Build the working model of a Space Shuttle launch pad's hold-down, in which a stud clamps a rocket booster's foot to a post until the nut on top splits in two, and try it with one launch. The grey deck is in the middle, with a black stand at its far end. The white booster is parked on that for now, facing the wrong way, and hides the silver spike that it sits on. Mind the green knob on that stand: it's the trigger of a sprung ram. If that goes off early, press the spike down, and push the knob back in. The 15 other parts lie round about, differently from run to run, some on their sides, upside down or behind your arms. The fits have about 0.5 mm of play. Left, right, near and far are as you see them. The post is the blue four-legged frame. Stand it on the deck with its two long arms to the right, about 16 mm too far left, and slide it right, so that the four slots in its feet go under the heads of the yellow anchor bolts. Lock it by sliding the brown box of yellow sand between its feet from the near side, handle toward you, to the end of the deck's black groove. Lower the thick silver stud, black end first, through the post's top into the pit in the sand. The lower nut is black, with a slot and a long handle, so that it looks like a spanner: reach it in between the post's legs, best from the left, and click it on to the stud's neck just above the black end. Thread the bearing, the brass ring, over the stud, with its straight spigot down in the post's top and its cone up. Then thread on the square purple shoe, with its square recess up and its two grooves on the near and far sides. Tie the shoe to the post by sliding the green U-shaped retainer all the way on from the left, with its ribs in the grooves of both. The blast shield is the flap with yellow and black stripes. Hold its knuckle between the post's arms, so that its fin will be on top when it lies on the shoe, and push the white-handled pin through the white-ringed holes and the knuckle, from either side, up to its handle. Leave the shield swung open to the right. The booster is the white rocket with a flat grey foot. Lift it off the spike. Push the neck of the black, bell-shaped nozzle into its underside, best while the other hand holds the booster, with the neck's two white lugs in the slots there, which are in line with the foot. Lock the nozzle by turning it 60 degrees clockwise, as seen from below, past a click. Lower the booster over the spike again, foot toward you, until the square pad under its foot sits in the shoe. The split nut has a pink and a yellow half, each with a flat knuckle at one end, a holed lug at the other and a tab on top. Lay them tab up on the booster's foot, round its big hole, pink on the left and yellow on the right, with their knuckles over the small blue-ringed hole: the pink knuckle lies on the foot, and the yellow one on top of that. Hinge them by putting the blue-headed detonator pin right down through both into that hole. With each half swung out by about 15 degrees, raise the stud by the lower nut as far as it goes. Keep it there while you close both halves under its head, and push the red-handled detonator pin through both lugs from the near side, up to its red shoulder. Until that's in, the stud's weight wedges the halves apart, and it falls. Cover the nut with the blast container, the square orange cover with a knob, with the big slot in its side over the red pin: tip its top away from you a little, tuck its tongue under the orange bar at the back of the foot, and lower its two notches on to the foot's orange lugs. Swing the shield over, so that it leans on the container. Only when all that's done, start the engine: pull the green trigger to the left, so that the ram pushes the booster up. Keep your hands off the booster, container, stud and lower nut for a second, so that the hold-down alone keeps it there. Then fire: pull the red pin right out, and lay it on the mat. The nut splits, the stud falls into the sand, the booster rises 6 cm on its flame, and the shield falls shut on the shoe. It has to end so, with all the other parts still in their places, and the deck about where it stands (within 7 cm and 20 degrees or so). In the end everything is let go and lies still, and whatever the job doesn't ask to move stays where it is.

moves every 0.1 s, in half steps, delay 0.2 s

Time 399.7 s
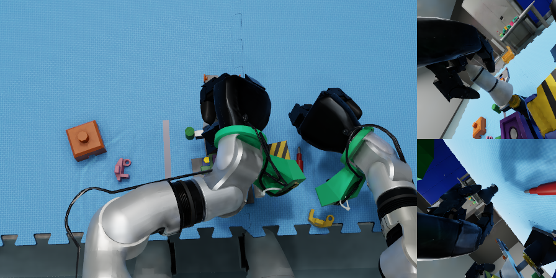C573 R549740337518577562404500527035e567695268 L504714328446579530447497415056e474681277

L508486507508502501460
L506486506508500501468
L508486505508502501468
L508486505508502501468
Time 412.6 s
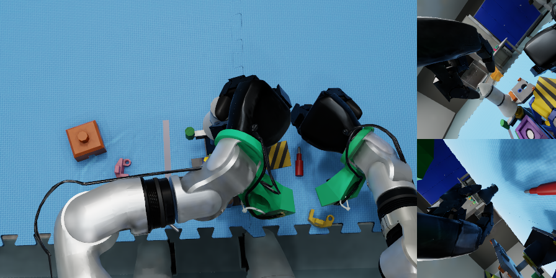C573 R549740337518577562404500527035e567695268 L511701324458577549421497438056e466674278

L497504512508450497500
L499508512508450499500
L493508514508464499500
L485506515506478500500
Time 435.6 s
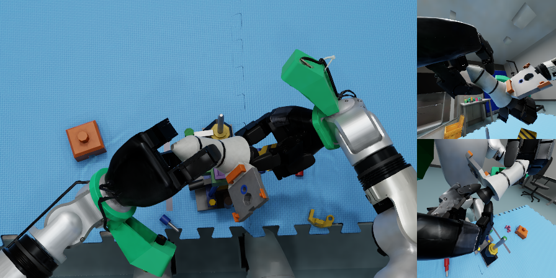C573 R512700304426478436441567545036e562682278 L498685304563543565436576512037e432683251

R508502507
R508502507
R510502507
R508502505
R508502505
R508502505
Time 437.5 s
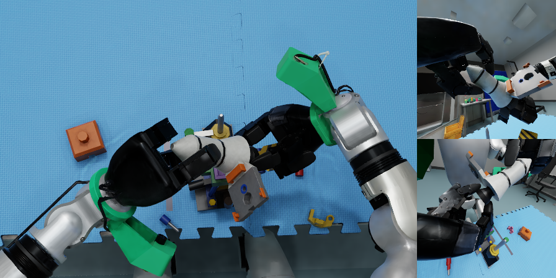C573 R512700304428480433442570542036e561681279 L498685304563542565437576512037e432683251

hold
hold
hold
hold
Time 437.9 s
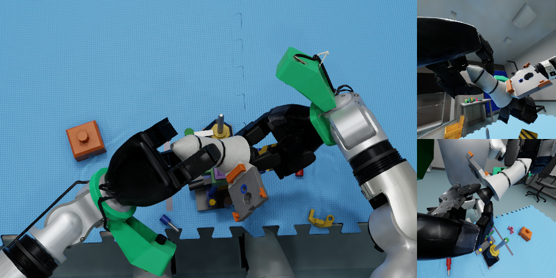C573 R512700304428480433442570541036e561681279 L498685304563542565437576512037e432683251

R502500502500502498528
R502500502500502498528
R502500502500502500524
R498500500502500500515
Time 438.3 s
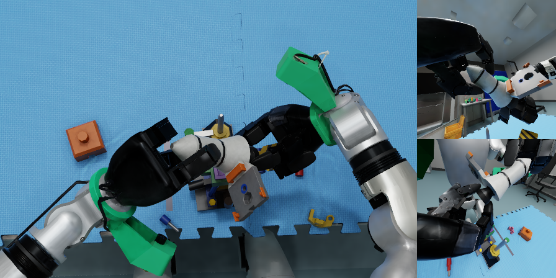C573 R512700304428479434442571541040e561681279 L498685305563542566436576512037e432683251

R498500500502500500510
R498500500502500500508
R498500500502498500507
R496500500504498500506
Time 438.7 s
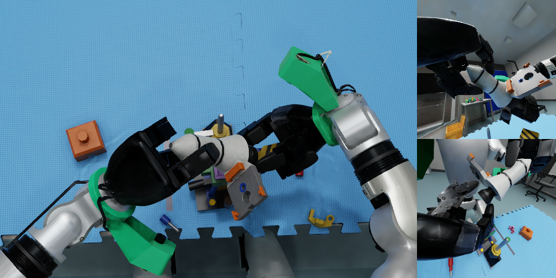C573 R513700304427479435443571541051e561681279 L497685305562542566436576511037e432683251

R496502500504498500505
R496502500504498500505
R496502500504500500505
R496502500502500500505
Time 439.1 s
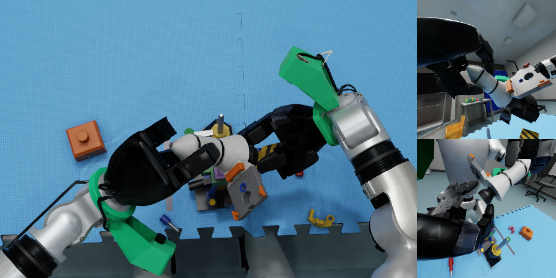C573 R513700304427479435443571541052e561681279 L497685305562542566436576511037e432683251

R496500500502500500505
R496500500502500502505
R496500500502498502505
R496500500502498502505
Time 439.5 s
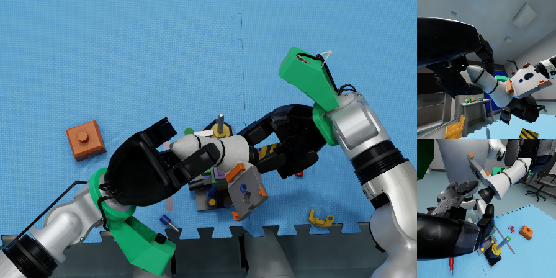C573 R513700304427480435443571541053e561681279 L497685305563542566436576512037e432683251

R496500500502500502505
R496502500504500500505
R494500500504498500505
R496500500502498502505
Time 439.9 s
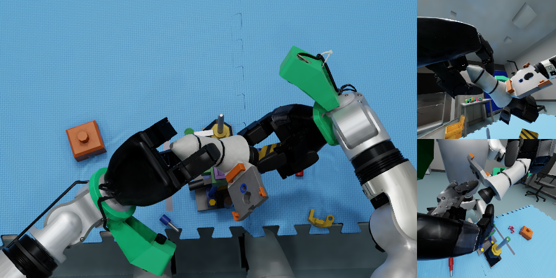C573 R513700304427479435443571541053e561681279 L498685305563542566436576512037e432683251

R496500500502500502505
R496500500502500500505
R496500498502498500505
R496500500502500500505
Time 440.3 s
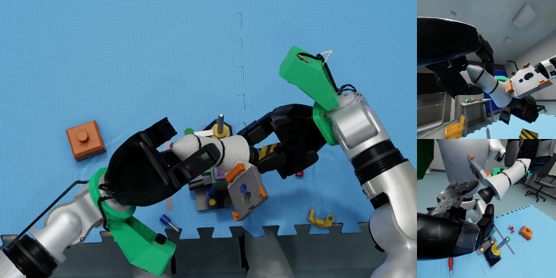C573 R513700304427479434443571541053e561681279 L498685305563542566436576512037e432683251

R496500500502500502505
R520520501502500500505
R542538503
R540538503
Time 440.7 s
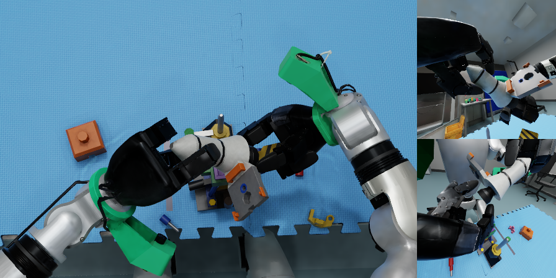C573 R513700304427479435443571541053e561681279 L498685305563542566436576512037e432683251

R534528503518494497500
R532516502535490495500
R534514501545488491500 L505500514503504516490
R530512500547486491500 L510500531504510530490
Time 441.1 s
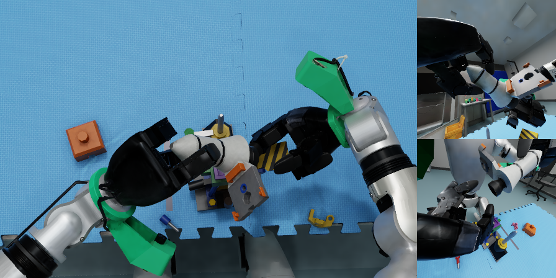C573 R520705305428482433443569544053e563682277 L498685305563542566436576512037e433682252

R528508502549486494500 L511504543503512542490
R526508502549484494500 L507512545499510546490
R528506504549486494500 L507512545498510548490
R528506504549486494500 L505514544500510548490
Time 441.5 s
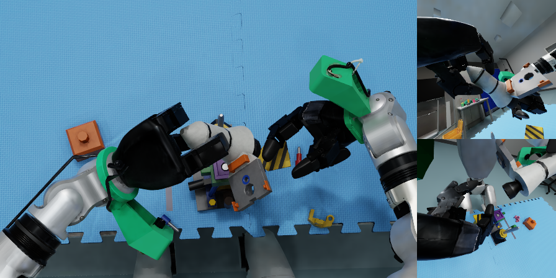C573 R526707305433505426443560556053e568681275 L500683309559550563425564520037e435679258

R528506504549486494500 L505514546500510548490
R526506504550486496500 L500512548501508546490
R528504504550486496500 L503510546501510546490
R528502506550486496500 L498512548500508548490
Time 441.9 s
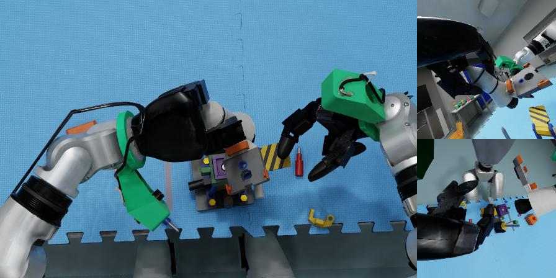C573 R532708305439528426441547566053e572681272 L504684316549564559413540529037e443672267

R526502506551486494500 L496508550501506546490
R526502506551486494500 L494506550501506546490
R526502504550486496500 L489520543501502538490
R528500506550486496500 L483538535500498532490
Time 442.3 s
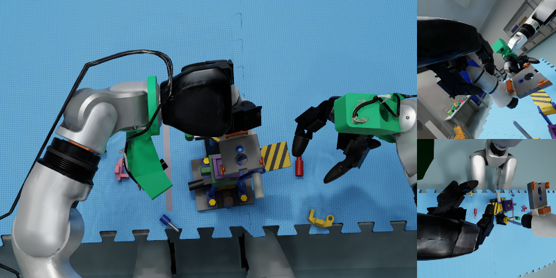C573 R538710306447550432438531571053e577680268 L508684323536574557409515539037e456664275

R526500506550486496500 L470526528501492518490
R526500506550486496500 L477506518503492510490
R526498506550486496500 L479498512504492506490
R526498506550484496500 L489496507504496504490
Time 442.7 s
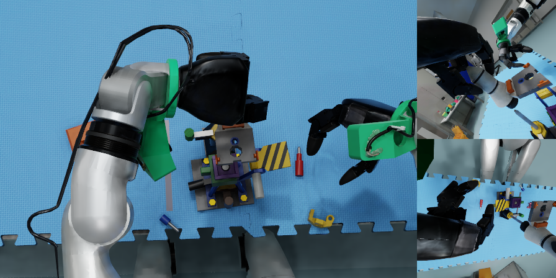C573 R544711306455570444433515573053e580679263 L508689327527579555409502542037e470660278

R516496505534490501500 L492496505
R514496505532490500500 L492496505
R516496507530492500500 L491496507
R518498505532492498500 L495494508
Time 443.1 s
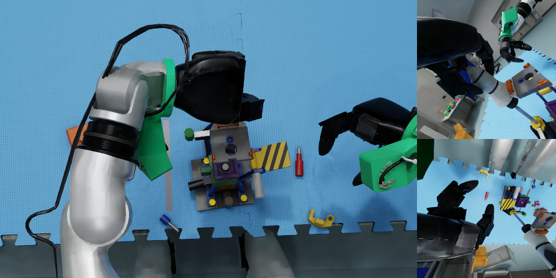C573 R549712307462583459428501569053e583679260 L507689327525579556409500541037e470660278

R510496505522496502500 L493494508
R510496503520496501500 L491494507
R510496503522496502500 L491494507
R516496503524496500500 L491494507
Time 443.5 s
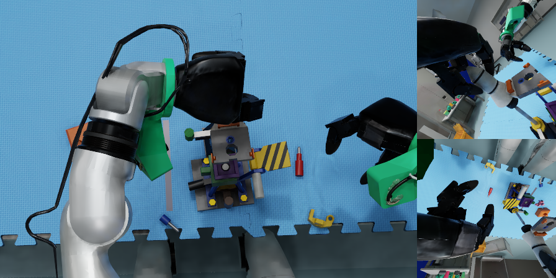C573 R551712307466589469425493566053e584679258 L507689327525579556409501541037e470660278

R516496503526494500500 L491494507
R508494503518496501500 L491496507
R504494502512498503500 L491496507
R500494502506500504500 L494496506
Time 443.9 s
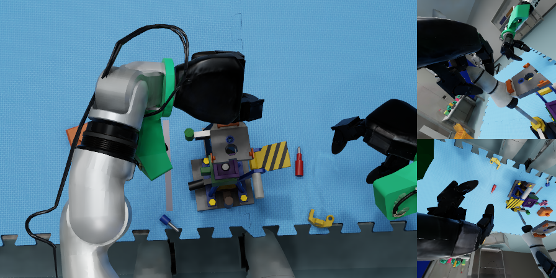C573 R554713307468592479423488562053e584679256 L507689327525579556409501541037e470660278

R498494502504500504500 L496494506
R498496502 L496494506
R498496500 L496494506
R498496502 L494496504
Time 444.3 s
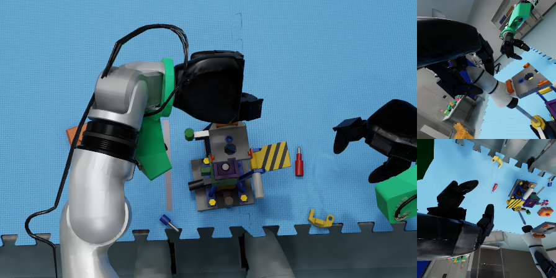C573 R554712307469593481422486561053e585678256 L507689327525579556409500540037e470660278

R498494502 L494496504
R498494502 L496496504
R498494502 L498496504
R496494502504500504500 L498496504
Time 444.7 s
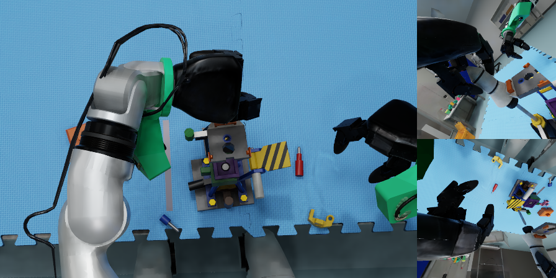C573 R555713307469593481422487561053e585679256 L506689328524579557408499540037e469660277

R496494502504500504500 L498496504
R496494502504500504500 L498496504
R498494502504500506500 L498496506
R498494502504500506500 L496496506
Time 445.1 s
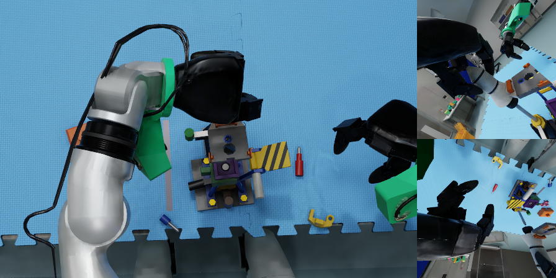C573 R555713307469593481422487561053e585679256 L506689327524579557409499540037e469660277

R498494500 L494496506
R496496500 L492496505
R496496500 L494498506
R498496502 L494498506
